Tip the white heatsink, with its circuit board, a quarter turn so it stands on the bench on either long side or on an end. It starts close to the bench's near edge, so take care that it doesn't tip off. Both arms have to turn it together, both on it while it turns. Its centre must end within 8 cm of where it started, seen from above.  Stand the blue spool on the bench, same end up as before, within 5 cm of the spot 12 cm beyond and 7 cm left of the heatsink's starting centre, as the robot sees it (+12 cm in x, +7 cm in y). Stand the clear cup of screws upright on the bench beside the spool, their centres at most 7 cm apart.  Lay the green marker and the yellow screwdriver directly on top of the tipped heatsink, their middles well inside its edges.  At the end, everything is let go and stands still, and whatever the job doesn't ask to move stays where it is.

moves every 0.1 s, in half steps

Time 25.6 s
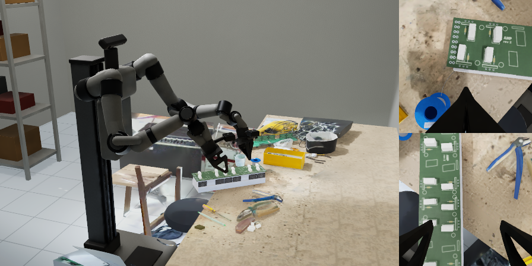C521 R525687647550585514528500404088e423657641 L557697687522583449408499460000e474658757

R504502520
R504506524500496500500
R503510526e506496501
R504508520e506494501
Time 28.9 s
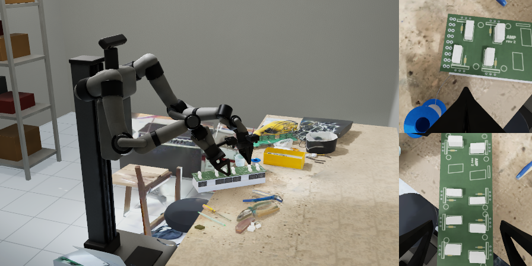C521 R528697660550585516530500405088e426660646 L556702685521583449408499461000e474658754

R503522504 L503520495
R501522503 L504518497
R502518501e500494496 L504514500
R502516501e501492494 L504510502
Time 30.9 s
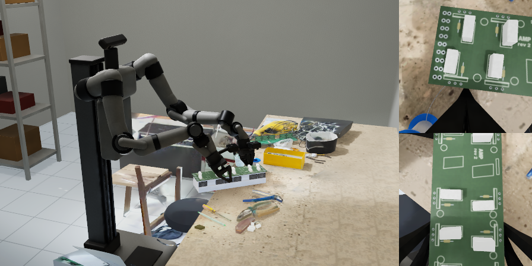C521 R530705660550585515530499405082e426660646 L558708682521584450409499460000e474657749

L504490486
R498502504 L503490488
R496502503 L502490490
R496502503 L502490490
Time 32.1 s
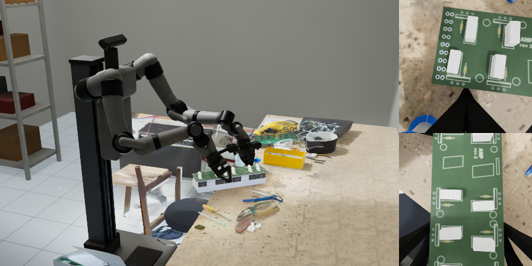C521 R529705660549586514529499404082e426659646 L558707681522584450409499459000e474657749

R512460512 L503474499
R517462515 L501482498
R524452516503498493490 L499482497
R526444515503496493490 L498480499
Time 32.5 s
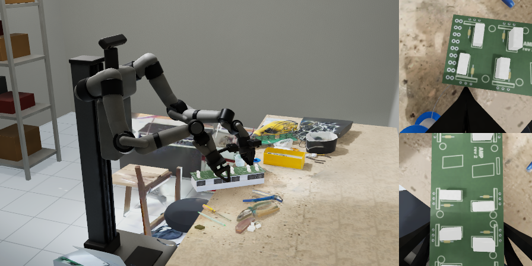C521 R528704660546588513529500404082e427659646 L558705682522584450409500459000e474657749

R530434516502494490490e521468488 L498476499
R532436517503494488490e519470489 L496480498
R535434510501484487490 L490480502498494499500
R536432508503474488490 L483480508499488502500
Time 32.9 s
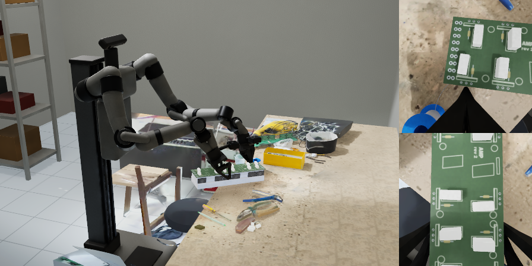C521 R528701660543589516535501406082e429652642 L558702684524584451410500455000e473658751

R534434503504468486490 L473482505497488501500
R534440503504466486490 L471486504498488499500
R534444507502472486490 L477494502498490499500
R532448506501472487490 L473498501499490502500
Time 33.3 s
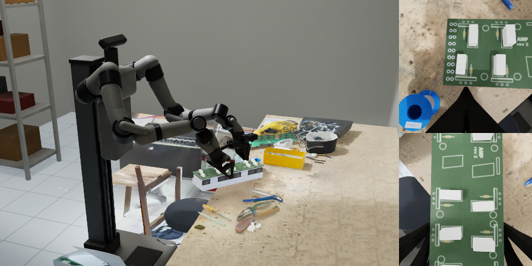C521 R529700657539589525551502414082e429642636 L553700686529584453415499447000e470663752

R534450507504466486490 L471496502500488500500
R534446507504472486490 L475494497498492499500
R534446507504472486490 L474494494497490501500
R535448510504466486490 L470496499497486501500
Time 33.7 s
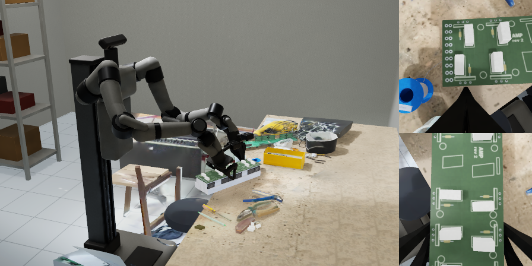C521 R529700655534588533565503424082e429637634 L549700687533584456420499440000e466667752

R533448509503470488490 L471496495498490499500
R531446510503470488490 L471498495500490500500
R532448511503466488490 L470496497499488502500
R532448511503468488490 L471496495498490499500
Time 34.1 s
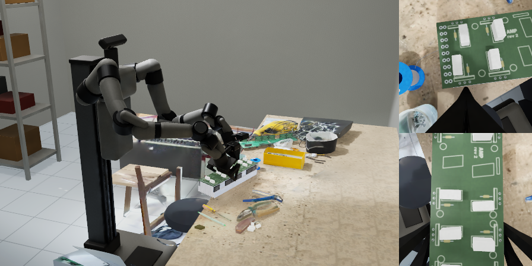C521 R530700652528588539577504437082e430633633 L543700687536583458425499433000e461671750

R533450514503468488490 L473496496498488499500
R533452515503466488490 L472498498500486500500
R531450514505468489490 L474496494500488500500
R531448514505470489490 L475492493498488499500
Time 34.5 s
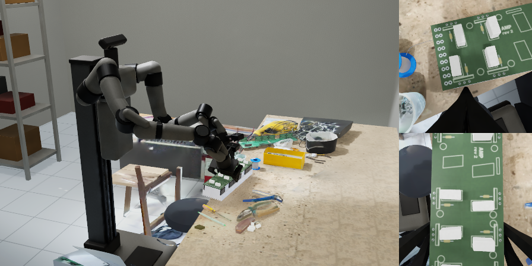C521 R530701649521588543586504450082e433632635 L538701687539584461431499428000e456674747

R533448515505468489490 L476492495498486499500
R533450515505468489490 L476496495501488498500
R528458515504470491490 L477502493501490498500
R527462517504472491490 L478506496500490500500
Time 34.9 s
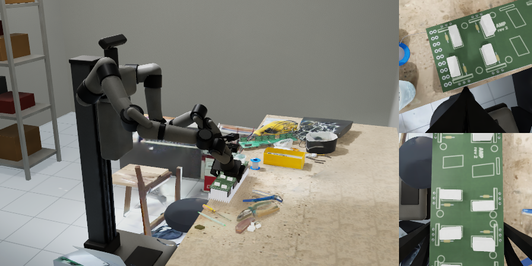C521 R531701647513587547594504466082e437631638 L532701685542584465437499422000e450676742

R527462522504478491490 L485504499500490500500
R527466524504484491490 L493506501
R525468523504488491490 L496508500
R524470520504490491490 L496508500
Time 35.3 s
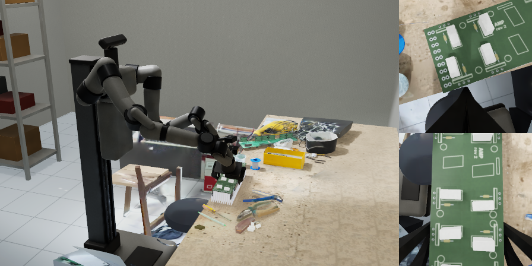C521 R531703647510587548596504472082e440632641 L530703685543584467440499420000e446678739

R524470520504492491490 L498506499
R522470519504494491490 L500504500
R519474520504494491490 L498504499
R517478519504494491490 L498504499
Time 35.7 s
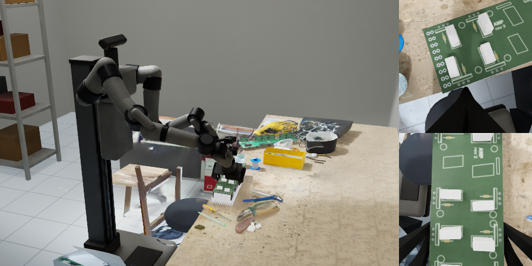C521 R531704647511587549596504473082e441632642 L530704685544583467440499420000e445678739

R517480517503494493490 L498504499
R515480516503494493490 L496504498
R515480516503494495490 L498502499e488502492
R513484515503494495490 L497504501e488502492
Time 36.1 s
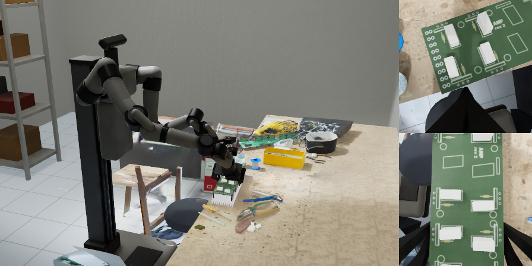C521 R532705647511586549596503473082e441633642 L530704686544583467440500420000e444678739

R509488513503496495490 L498504499
R507490512503496495490 L496504498
R506492510503496495490e504492502 L496502498
R506494510e504492502 L496502498
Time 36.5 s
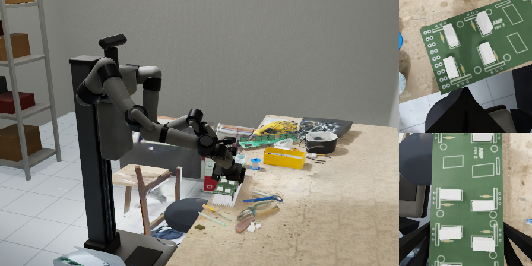C521 R532705648512586549597502474082e441633642 L530705686544583467440500420000e443679738

R506494511 L496504498
R502500510 L496504498
R503502508 L495504497
R503500508 L496504500
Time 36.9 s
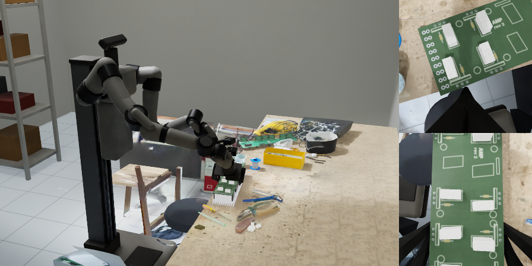C521 R532705648512586550597501475082e441632642 L530705685544583466440499420000e442679738

R503500508 L496502500
R503500508
R503500508
R503500508
R503500508
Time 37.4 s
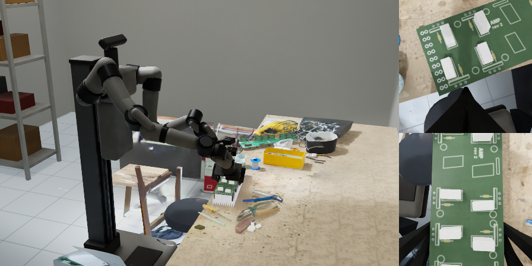C521 R532705648513586550597500475082e441633642 L529705685544583466440499420000e442679738

R503500508
R502500505
R502500505
R501500507
R501500507500500500514
R502500505500500500509
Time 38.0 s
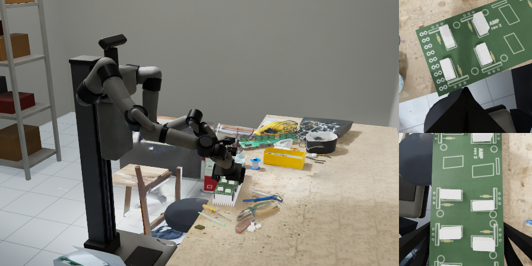C521 R532705649512586550597500475085e441633642 L529705685544583466440499420000e442679738

R502500505500500500508
R502498496
R500498491
R499498493
hold
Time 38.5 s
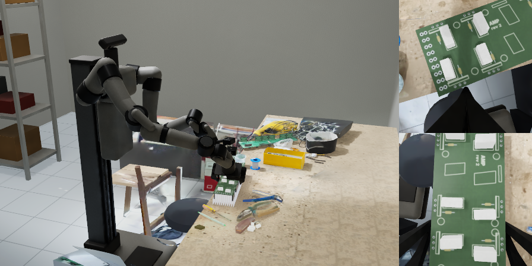C521 R532705650512585551597500476089e441633642 L529705685544583466440499420000e442679738

R501492498 L495498502
R500486496 L488496503
R500470496 L479488508
R503458495 L474482512500498500500
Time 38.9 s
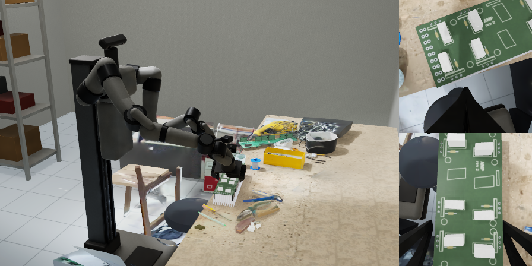C521 R532702651512585551597500476089e439632640 L526703686545583466440499420000e441679739

R500450487500504500500 L500462520499490497500
R493446481502506501500 L524452524498484499500
R492464479502508501500 L529460514497486501500e493476430
R492484479499508502500 L521470499495490502500e497478445
